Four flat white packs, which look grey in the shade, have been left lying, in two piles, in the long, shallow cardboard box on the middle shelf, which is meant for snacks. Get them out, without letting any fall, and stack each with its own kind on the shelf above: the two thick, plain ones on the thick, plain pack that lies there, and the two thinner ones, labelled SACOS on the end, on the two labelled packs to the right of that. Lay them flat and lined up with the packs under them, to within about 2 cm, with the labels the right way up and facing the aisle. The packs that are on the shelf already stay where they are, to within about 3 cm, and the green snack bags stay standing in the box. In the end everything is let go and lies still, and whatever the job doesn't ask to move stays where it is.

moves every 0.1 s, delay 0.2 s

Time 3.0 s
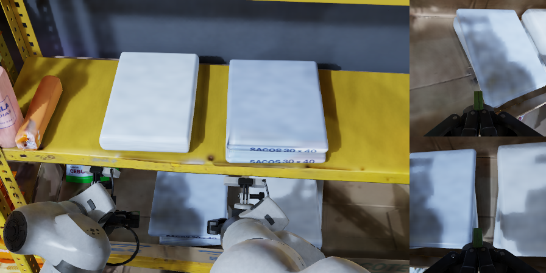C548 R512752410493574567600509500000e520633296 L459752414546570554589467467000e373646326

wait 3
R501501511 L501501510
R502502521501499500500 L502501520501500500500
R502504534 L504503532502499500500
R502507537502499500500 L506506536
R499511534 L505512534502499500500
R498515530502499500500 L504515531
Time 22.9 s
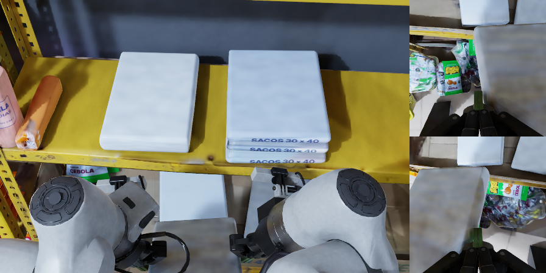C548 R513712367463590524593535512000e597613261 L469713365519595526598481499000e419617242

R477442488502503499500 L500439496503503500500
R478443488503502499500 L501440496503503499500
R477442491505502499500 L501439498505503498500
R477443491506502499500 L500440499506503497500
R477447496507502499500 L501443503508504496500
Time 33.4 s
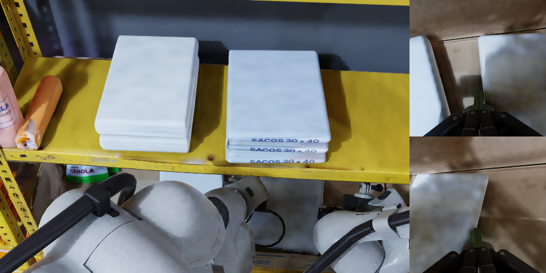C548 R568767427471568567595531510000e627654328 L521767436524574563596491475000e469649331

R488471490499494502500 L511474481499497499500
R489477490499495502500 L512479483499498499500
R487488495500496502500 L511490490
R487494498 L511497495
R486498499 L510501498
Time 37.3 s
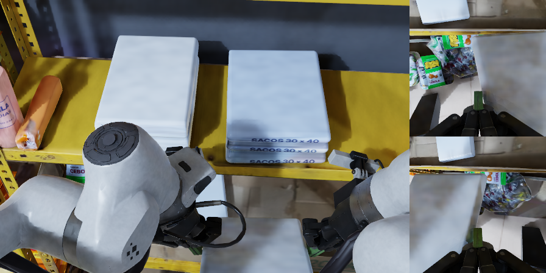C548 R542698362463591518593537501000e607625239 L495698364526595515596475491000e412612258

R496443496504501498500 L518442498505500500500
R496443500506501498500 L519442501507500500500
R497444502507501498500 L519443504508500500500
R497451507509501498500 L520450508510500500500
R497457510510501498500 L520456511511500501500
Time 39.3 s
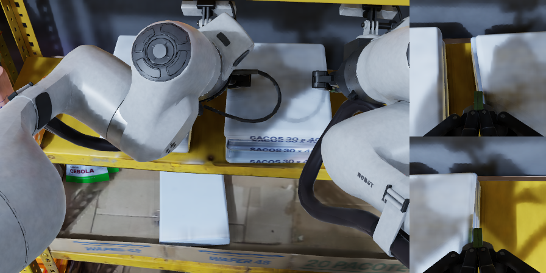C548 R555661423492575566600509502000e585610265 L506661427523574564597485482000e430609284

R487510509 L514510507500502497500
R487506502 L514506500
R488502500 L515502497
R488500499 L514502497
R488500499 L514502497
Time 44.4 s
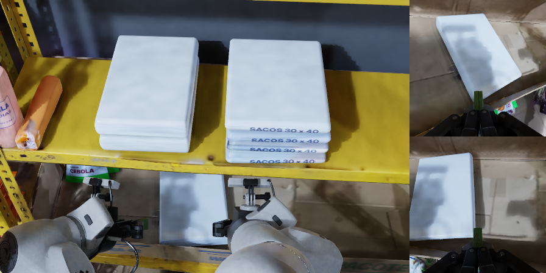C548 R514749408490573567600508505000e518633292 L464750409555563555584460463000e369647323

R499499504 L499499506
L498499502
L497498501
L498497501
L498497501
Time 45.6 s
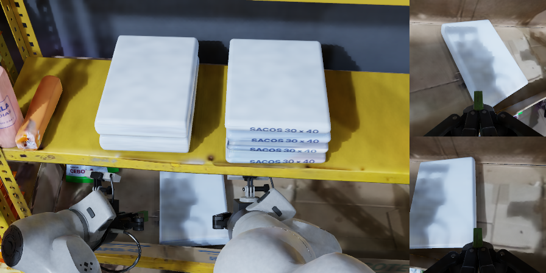C548 R514750413489573567599509507000e519635300 L464750414553562557585461463000e371649327

R498524539502496501500 L504524532502496500500
R497526539501496501500e509521547 L502526533502496500500
R496525537501497501500 L501527532502497500500
R496523531 L500525527
R497524524501499500500 L500524522
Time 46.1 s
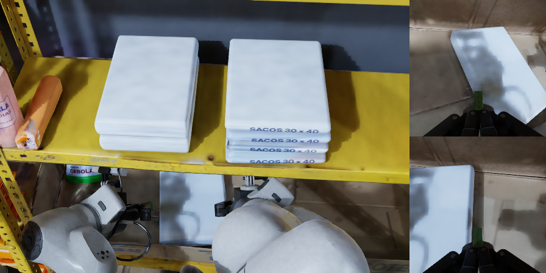C548 R514760429485571568599509513000e519645316 L465760427550560562586462467000e374660337

R494520513 L501518514
R496514510e503511513 L500514510
R496506505e506502508 L505508505
R493502502 L509505502
R489500499 L511502502
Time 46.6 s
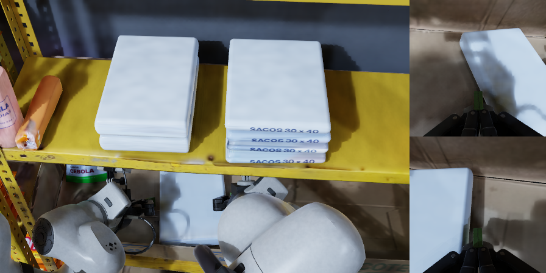C548 R514769438484571569599509514000e521653326 L465769435550560563587462468000e376670343

R489501498 L509502502
R491501499 L508503501
R488501499 L511502501
R488495498 L511497500
R488489498 L511491500e511487503
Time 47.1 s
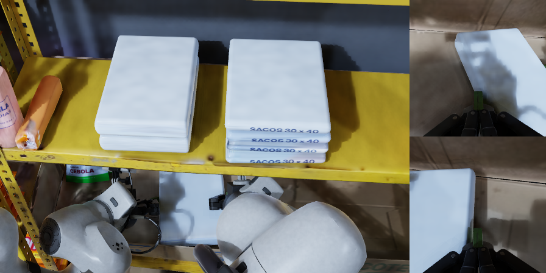C548 R511769438485571569599508513000e522652326 L468769436549560564587463468000e378670344

R488479494500499502500 L511479498e509477498
R489472491500500502500 L512471495500504499500
R490468486500503501500 L512468492499506499500
R488468482500504501500 L511468491499508498500
R488473482501504501500 L510472491499508499500
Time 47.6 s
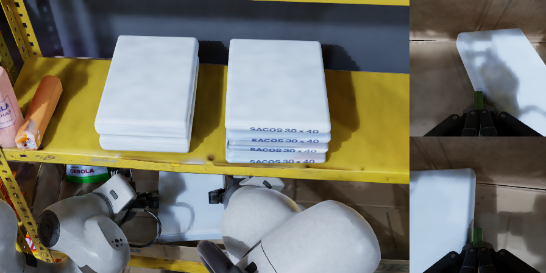C548 R512759436487571569599508510000e523644320 L468760436550560563587464466000e379661342

R489478485501503501500 L512476491499507498500
R490489492e501491488 L513487494500504498500
R489495497 L512494497
R489499499 L512499498
R490500500 L513498499
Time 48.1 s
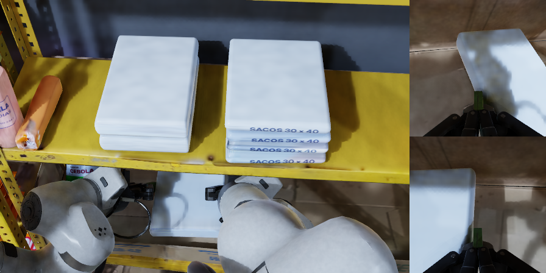C548 R511750431493571570600507503000e523636311 L467751433554560559584463461000e377653335

R488499499 L511498499
R488499499 L511498499
R488499499 L511498499
R488499499 L511498499
R488499499 L511498499
R488499499 L511498499
R488499499 L511498499
R488499499 L511498499
R488499499 L511498499
R488499499 L511498499
R488497490500499502500 L511496491500503499500
R489495480500500502500 L512495483499504499500
R488492466500502502500 L511491471499505499500
R487490460500503501500 L510489465498506499500
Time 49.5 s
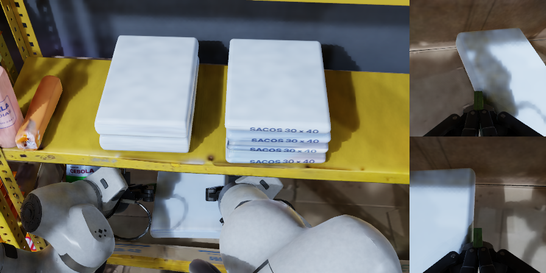C548 R512751429493571570600507503000e524635309 L468751432554560559584463460000e376652334

R484489453498504501500 L508488457497506499500
R483488448496504502500 L506488452495507498500
R479487443494504502500 L502486448493507499500
R476486443492503502500 L499486447490508499500
R470484445490503503500 L494484448488507500500
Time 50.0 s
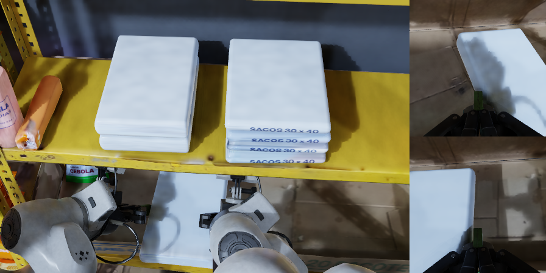C548 R508747404498576565599508493000e525627287 L465747411559564550580461455000e371642319

R469483446488503504500 L492483449487507500500
R467478449487502504500 L490479450486505501500
R466474451486502504500 L488475451484504501500
R467466460487500505500 L490467457485503502500
R469460467489499505500 L492461462487502502500
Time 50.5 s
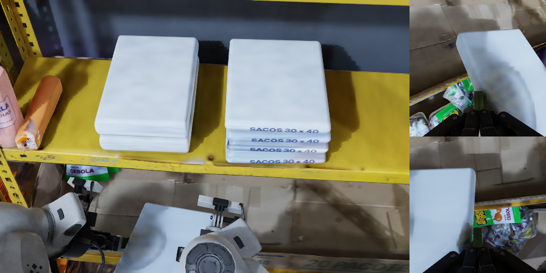C548 R498741379500587549598509484000e538618268 L455741389559574531579455458000e371629292

R475450477491497505500 L497452470490499502500
R478444481493495505500 L500446473492498501500
R482437487496494505500 L503440479496497501500
R485439490498495504500 L506439482497497501500
R488438493500495503500 L510439486499496502500
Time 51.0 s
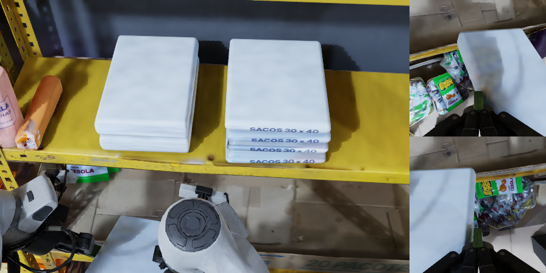C548 R489717365493595531598512485000e554615254 L446717373553583518583453469000e380625256

R489438494502495503500 L511439488501496502500e508513467
R490438495503495503500 L512439489503497501500e508513471
R491439493504496503500e512505484 L513439489504497501500
R492439495506496502500 L514438491505497501500
R493438497507496502500 L516437493506497501500
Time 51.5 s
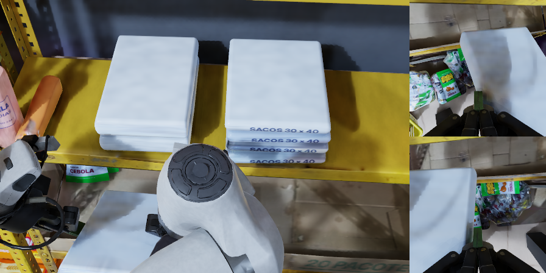C548 R489687363490594534599514492000e560618241 L446688368547585525588459475000e383632237

R493440499509496502500 L516439496508497501500
R493441501510497502500 L516440499509497501500
R494449507512497501500 L517448504511498501500
R493455511512497501500 L517455508512498502500
R492470519513497502500 L516469517513498501500
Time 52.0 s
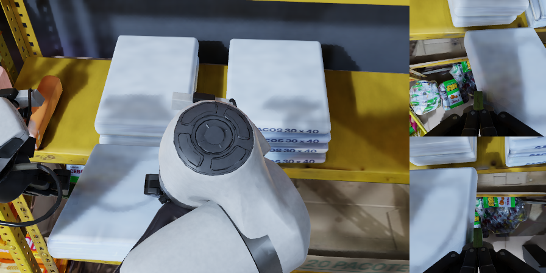C548 R492660364489588546599513498000e563621235 L448661368540582540591467476000e385635231

R492479523514497502500 L515478522513498500500
R490492535516497502500 L515492535514499500500
R490499544516498501500 L515498545516499501500
R489507553514498502500 L513505553514499500500
R487509556512498502500 L512507556511499500500
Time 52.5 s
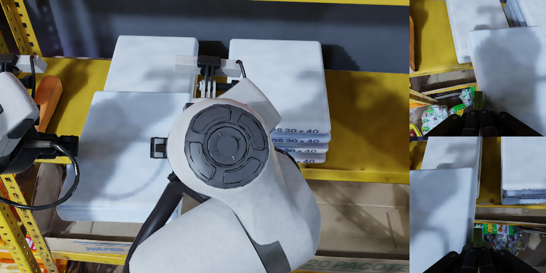C548 R494649378490575565599511503000e560622235 L450650381534572560594477474000e390631233

R485506556508497502500 L510506558507500500500e517466548
R485504556505498501500 L511503558505500501500
R484500555501498502500 L509500557501500500500
R484500554 L510498554499499500500
R484499547498497502500 L510498547498499501500
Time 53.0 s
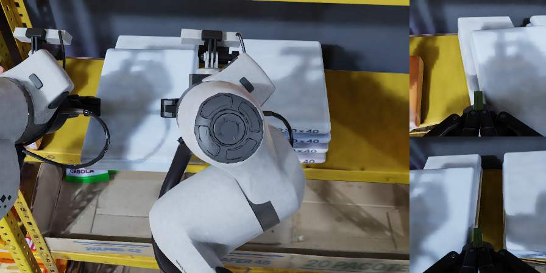C548 R495655407489566574599510505000e552615253 L451656410529564571596484475000e400616253

R483498541497497503500 L510497542498499501500
R483498531497497503500 L510498532497500500500
R484497525497497503500 L510497526496500500500
R485501513 L512501515
R486504507 L513504509
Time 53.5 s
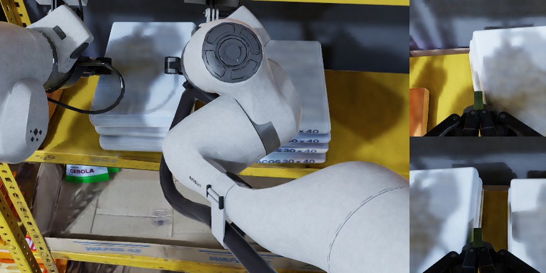C548 R495658431486570570599513506000e555611280 L450658433523569569597487481000e409609274

R486502500 L513503502
R485499497 L512501499
R486499496 L513500499
R486499496 L513500499
R486499496 L513500499
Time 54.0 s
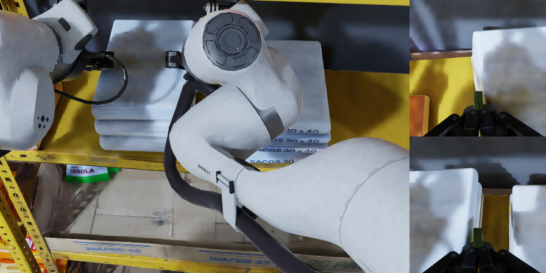C548 R495659434487570570599513506000e558610285 L450659436523569568597487481000e411609278

R486499496 L513500499
R486499496 L513500499
R486499496 L513500499
R486499496 L513500499
R486499496 L513500499
R486499496 L513500499
R486498496 L513500499
R486498496 L513500499
R491498496 L508500499
R496498495 L503500499
R500499495 L499500499
R505499496 L494499499
R505498488 L494497489
R503497479 L496497478
R499497465 L498498464
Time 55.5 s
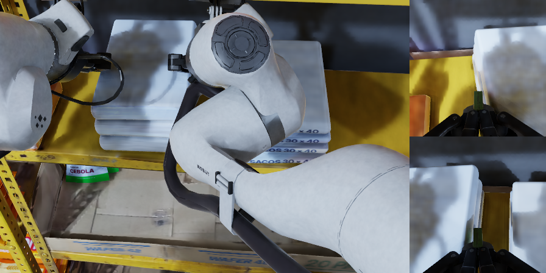C548 R496659432484571569599515508000e557610282 L449660435524569568597486480000e410609277

R501498459 L496498459
R503499454 L496498452
R503498449 L496498448
R502498450 L495499449
R503498454 L495498453
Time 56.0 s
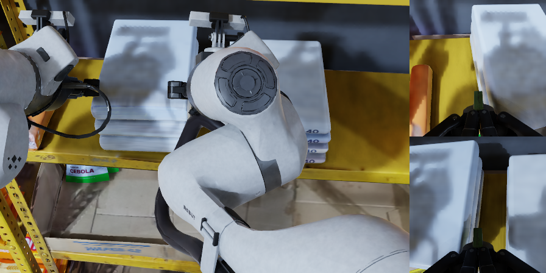C548 R496659411484570569599514508000e554613261 L446659414524569568597486480000e403614258

R503499464 L497499463
R503498469 L498498469
R501498484 L498499484
R501499495 L499498494
R500499503
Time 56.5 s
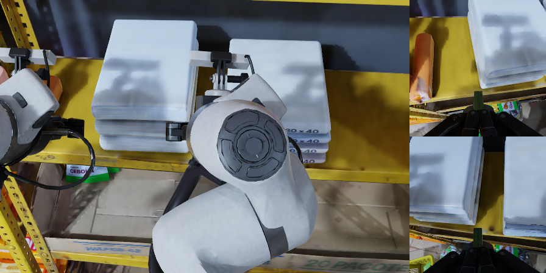C548 R496659392484570569599514508000e556618243 L444659396524569568597486480000e398622241

R499498502 L501498501
R498497500 L501498501
R499497500 L501498501
L501498501
hold
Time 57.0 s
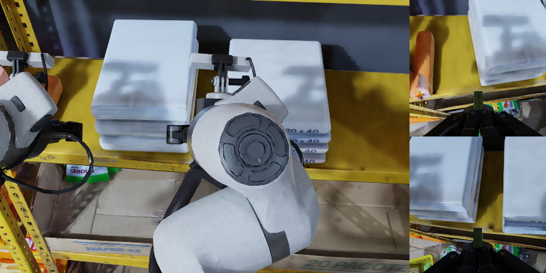C548 R496659393484570569599515508000e556619242 L444659396524569568597486480000e398623239

hold
R502500491501500500540 L497500490500500500540
R505500481501500500540 L494500481500500500540
R507500472500500500540 L491500471500500500540
R508501470499500500540 L490500470500500500540
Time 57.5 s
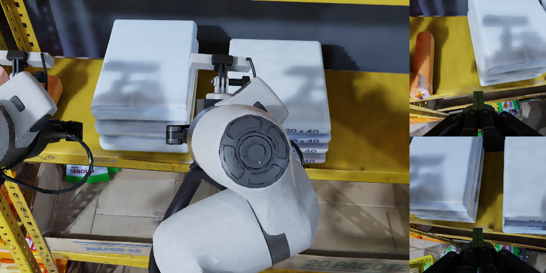C548 R497659391484570570599514508006e556620240 L443659395524569568597486480007e397624238

R506500477499500500540 L493501476500500500540
R505501482500500500540 L494501481500500500540
R503500491500501500540 L497501490500500501540
R502500497500501500540 L498501495500500501540
R500500500500500500534 L500501500500500500531
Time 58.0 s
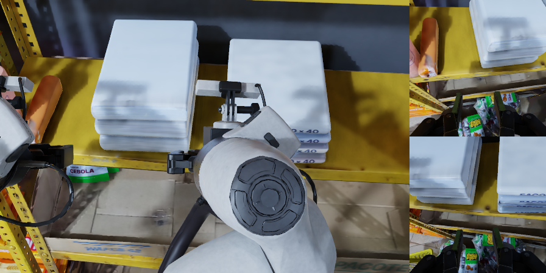C548 R499659379484570570599514508056e560625229 L439659383525569568597485480060e395633227

R500500500500500500526 L500501500500500500522
R500500500500500500517 L500500500500500500512
R500500500500500500508
hold
hold
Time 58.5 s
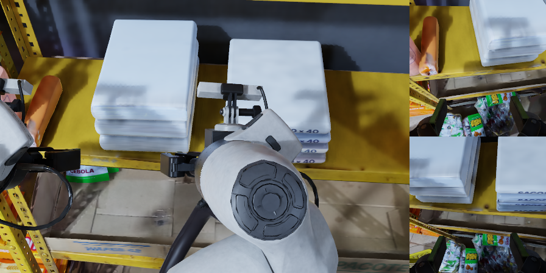C548 R499659379485570570599514508090e560626228 L439659383524569568597486480091e395634226

hold
hold
hold
hold
hold
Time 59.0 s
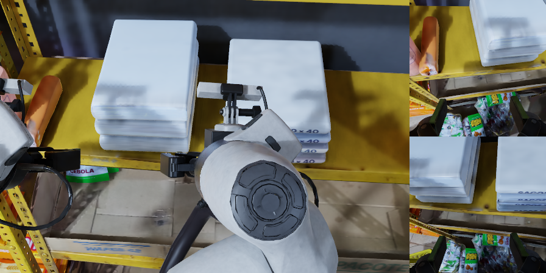C548 R499659379485570570599514508090e560626228 L439659383524569568597486480091e395634226

hold
hold
hold
hold
hold
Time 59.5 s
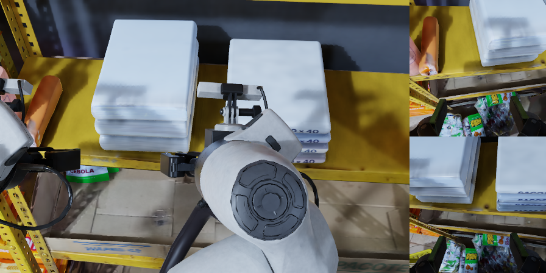C548 R499659379485570570599514508090e560626228 L439659383524569568597486480091e395634226

done
